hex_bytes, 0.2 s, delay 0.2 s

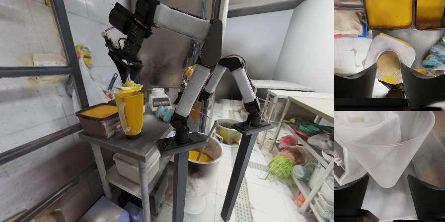R 85 279 942, -84 19 52, 52 0 85, 85. L -169 55 523, -53 82 23, 39 0 92, 51. Camera 929, 0 36 93, 100 0 0

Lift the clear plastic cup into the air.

7F98078087F380F7F80D97D3802850800800800E03
